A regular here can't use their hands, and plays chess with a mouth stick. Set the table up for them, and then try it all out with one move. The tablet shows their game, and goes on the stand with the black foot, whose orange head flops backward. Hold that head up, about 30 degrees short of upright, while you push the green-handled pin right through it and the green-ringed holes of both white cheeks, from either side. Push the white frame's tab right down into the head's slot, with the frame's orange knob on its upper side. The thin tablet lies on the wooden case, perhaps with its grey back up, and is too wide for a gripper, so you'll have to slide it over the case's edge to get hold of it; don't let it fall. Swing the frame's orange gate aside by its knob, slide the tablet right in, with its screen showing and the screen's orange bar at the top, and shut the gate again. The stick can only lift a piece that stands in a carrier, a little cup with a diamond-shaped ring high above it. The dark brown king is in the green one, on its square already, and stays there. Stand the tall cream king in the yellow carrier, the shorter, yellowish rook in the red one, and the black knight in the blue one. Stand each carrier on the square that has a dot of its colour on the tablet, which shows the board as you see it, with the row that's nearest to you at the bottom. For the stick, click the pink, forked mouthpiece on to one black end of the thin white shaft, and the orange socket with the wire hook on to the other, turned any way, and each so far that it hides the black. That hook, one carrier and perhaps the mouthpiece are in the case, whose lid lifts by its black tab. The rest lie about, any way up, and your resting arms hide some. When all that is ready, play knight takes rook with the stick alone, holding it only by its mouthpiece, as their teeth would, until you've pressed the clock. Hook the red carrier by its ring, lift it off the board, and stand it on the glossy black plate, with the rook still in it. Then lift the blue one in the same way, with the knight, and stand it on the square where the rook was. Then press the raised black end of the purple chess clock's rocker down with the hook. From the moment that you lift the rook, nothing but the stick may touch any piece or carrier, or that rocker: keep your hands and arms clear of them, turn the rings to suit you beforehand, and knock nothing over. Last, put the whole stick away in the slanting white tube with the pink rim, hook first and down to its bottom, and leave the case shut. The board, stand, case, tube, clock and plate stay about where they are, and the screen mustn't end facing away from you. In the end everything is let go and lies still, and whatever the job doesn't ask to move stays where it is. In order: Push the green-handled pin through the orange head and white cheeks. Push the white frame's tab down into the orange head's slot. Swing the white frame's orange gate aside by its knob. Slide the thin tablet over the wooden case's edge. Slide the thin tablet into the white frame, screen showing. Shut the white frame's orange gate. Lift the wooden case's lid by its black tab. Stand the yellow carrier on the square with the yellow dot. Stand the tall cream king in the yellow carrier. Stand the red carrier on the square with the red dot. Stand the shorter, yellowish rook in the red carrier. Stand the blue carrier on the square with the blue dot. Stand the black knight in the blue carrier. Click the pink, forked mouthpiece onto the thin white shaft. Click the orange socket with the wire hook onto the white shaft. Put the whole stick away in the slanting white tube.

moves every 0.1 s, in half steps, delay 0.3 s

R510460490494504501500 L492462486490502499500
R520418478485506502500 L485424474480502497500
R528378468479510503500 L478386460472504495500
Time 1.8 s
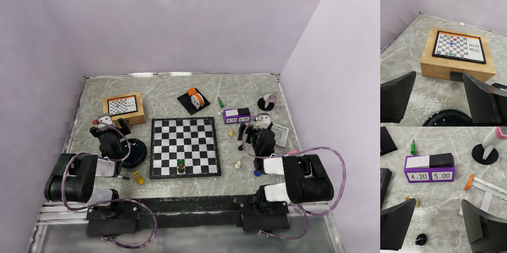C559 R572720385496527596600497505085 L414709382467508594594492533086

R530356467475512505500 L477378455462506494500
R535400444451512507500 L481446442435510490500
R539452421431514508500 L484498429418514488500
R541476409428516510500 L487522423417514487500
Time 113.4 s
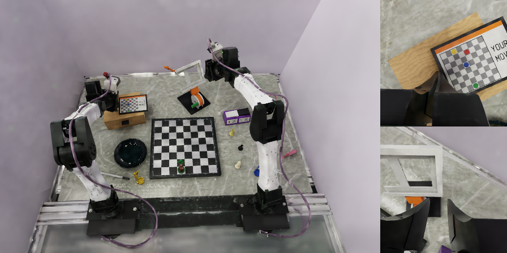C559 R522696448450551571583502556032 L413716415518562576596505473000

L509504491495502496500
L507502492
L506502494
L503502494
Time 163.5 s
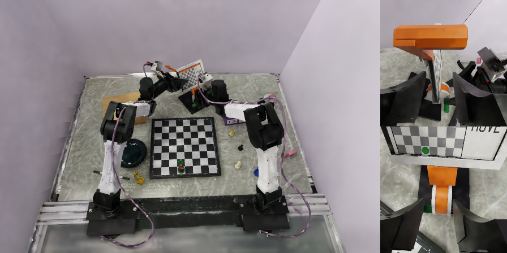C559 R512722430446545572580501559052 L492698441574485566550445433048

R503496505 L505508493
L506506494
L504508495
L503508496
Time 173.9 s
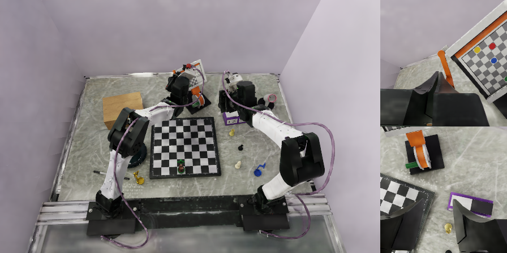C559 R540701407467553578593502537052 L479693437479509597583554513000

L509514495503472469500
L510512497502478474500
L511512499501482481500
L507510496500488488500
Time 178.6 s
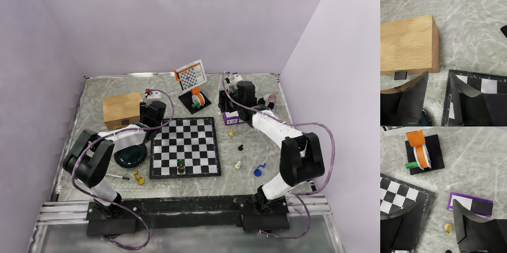C559 R540701407467553578593502537052 L451710397474542587596521519043

L409506452495490482507
L428500465498490488500
L440500469497492490500
L446500473498492492500
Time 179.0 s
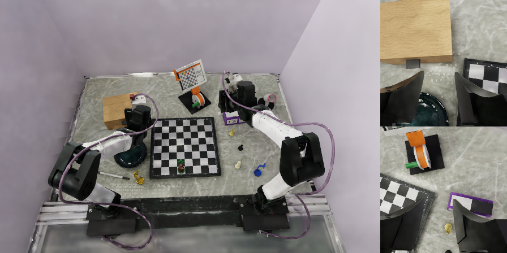C559 R540701407467553578593502537052 L440713389477549584597513519055

L441500471498490492500
L442496473500488496500
L449492478503490496500
L453492481503490496500
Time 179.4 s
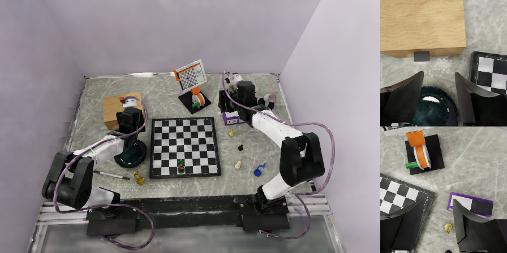C559 R540701407467553578593502537052 L434715385480555581598507519056

L453494481502490499500
L451492482502488499500
L454492482503488501500
L455492484503488501500
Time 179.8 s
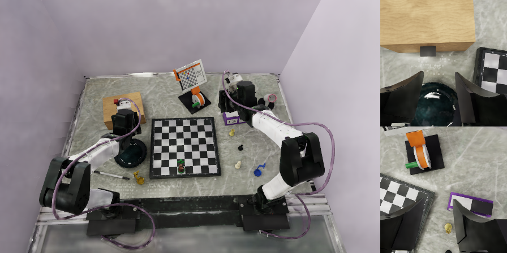C559 R540701407467553578593502537052 L431716383482557580598503519056

L458492487504490503500
L463490491505490504500
L466488492505490504500
L465486494506488506500
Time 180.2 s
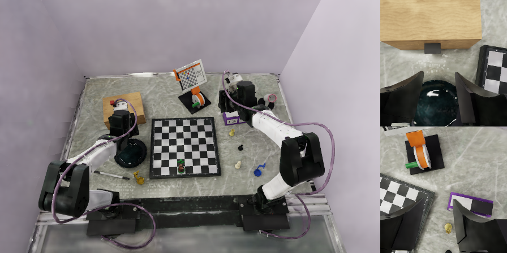C559 R540701407467553578593502537052 L429717381483559579598501520056

L465486494506488506500
L468486495506490506500
L476490497503492505500
L483496498501494506500
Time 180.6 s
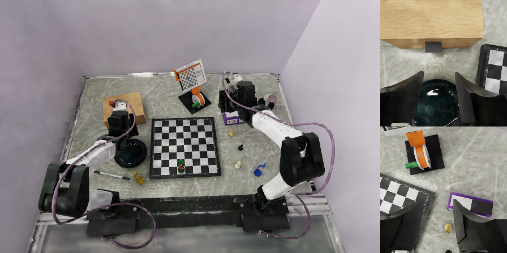C559 R540701407467553578593502537052 L428717381484559579598500520056

L491500500
L496500500
hold
hold
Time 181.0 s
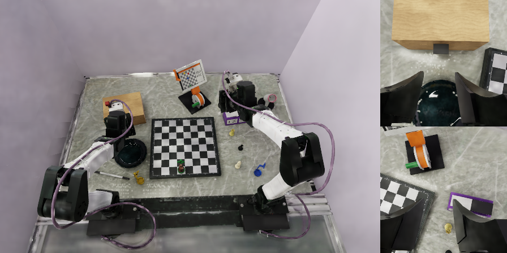C559 R540701407467553578593502537052 L425716380480557580597501523056

hold
hold
hold
hold
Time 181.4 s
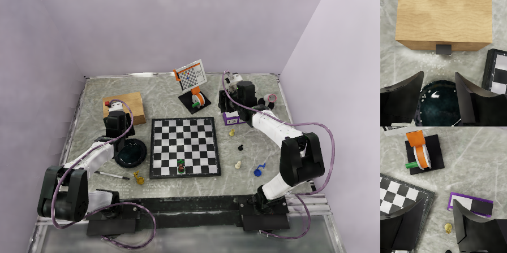C559 R540701407467553578593502537052 L424715380478557579597503525056

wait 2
L501512522
L500520541500502500500
L499522556
L499502564510504497500
L498480570518504495500
L500472566519504494500
L501474555518504495500
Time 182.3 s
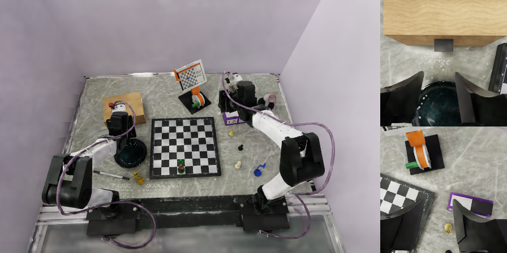C559 R540701407467553578593502537052 L424724381477563574597507524056

L504476548516504496500
L502478545516502496500
L500480546516502496500
L500480546513502495500
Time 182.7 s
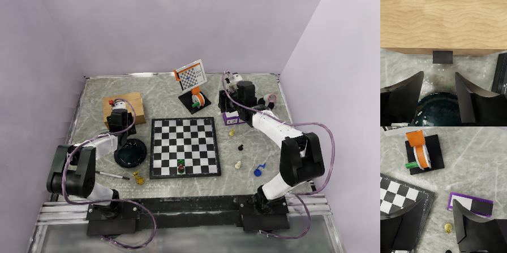C559 R540701407467553578593502537052 L423725386478561576597506524056

L498478547513502495500
L501474543513502495500
L503472537514502497500
L503472530513504495500
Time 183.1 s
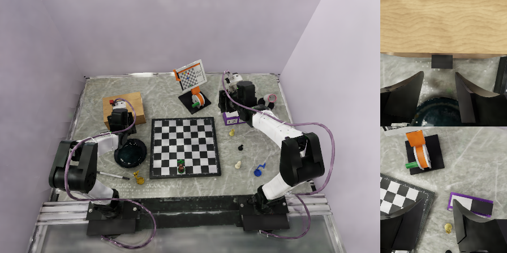C559 R540701407467553578593502537052 L422727388477561576597506524056

L503472530513504495500
L504474528513504495500
L504474528513502495500
L503476526511502496500
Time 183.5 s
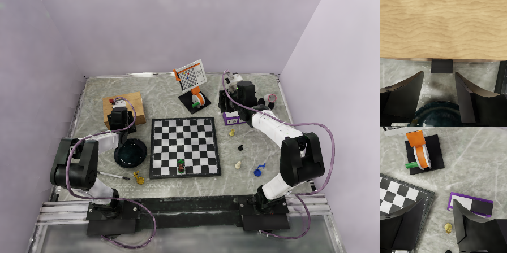C559 R540701407467553578593502537052 L422727390477561576597506524056

L503482519508502498460
L501490511503500498460
L500500500500500500460
L499504498498500501468
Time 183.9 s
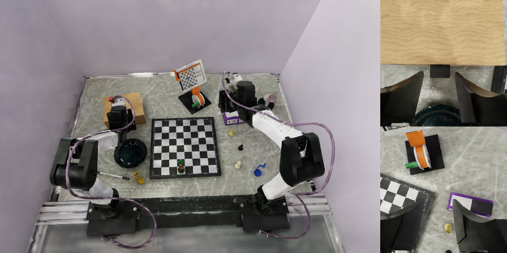C559 R540701407467553578593502537052 L422724392479557579597503523051

L499504498498500501468
L499504498498500501468
hold
hold
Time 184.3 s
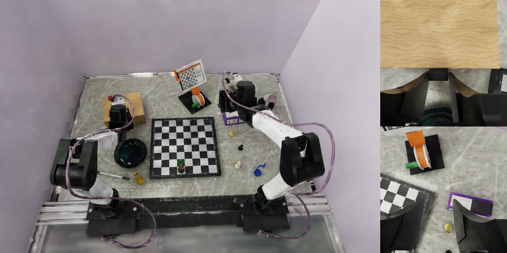C559 R540701407467553578593502537052 L423723393480556580597502523034

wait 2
L498472501
L498440505
L496410514
L496384521
L492368534510500501490
L488354548515500503490
L485350563521500504490
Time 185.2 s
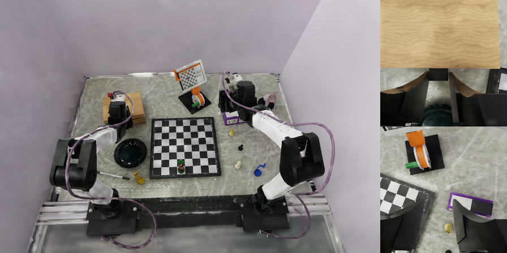C559 R540701407467553578593502537052 L423721394481562576597503523034

L486370561524500505490
L484372571526500506490
L481384581526500506490
L477384595524500505490
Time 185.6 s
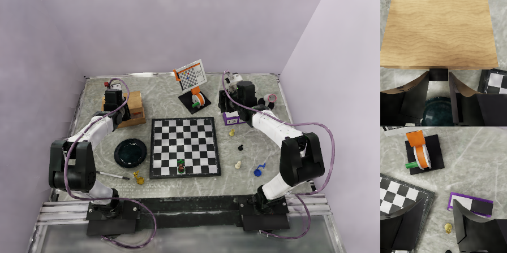C559 R540701407467553578593502537052 L422709397482566573597502522034

L474384610526500506490
L472392618528498505490
L478424592524498503490
L482450583515498503490
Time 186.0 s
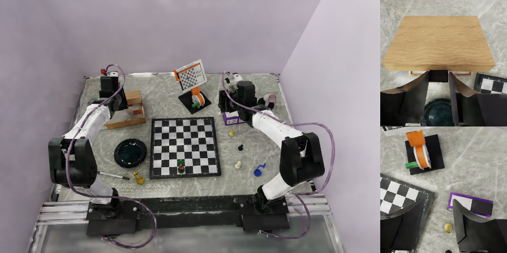C559 R540701407467553578593502537052 L420698404482566573598503522034

L484464578510498501490
L485470568507498501490
L483480569506498499490
L486490561
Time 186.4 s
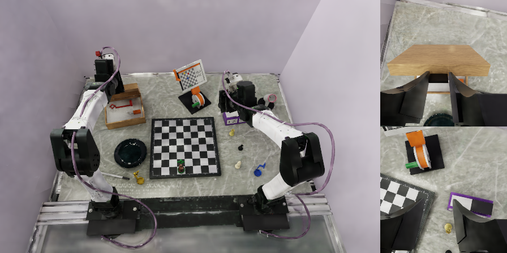C559 R540701407467553578593502537052 L417687418480559578597503522034

L487492555
L488498552
L491504542
L490504540
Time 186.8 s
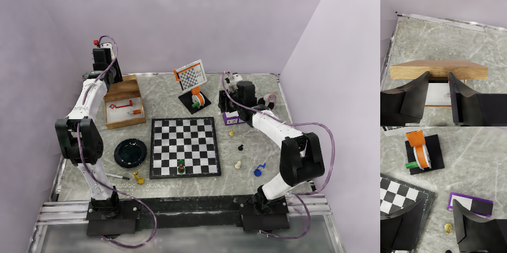C559 R540701407467553578593502537052 L414683430480556580597502522034

L491504537
L494506522
L496506514
L497508511
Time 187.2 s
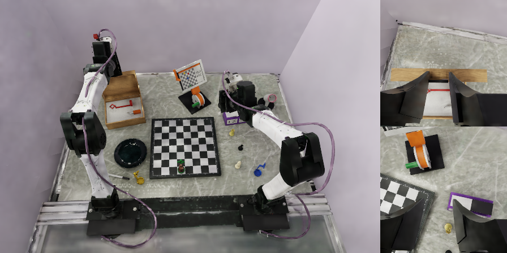C559 R540701407467553578593502537052 L412683438480556581597503523034

L496510514
L495510516
L495510516
L494512515
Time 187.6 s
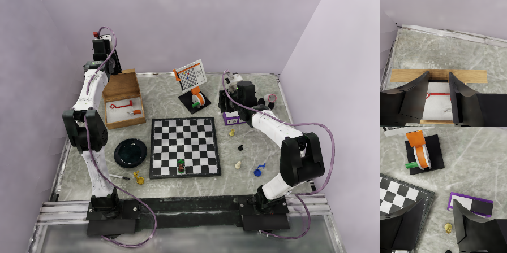C559 R540701407467553578593502537052 L411683441480556581597503523034

L496510509
L499510503
L499508498
L500508496
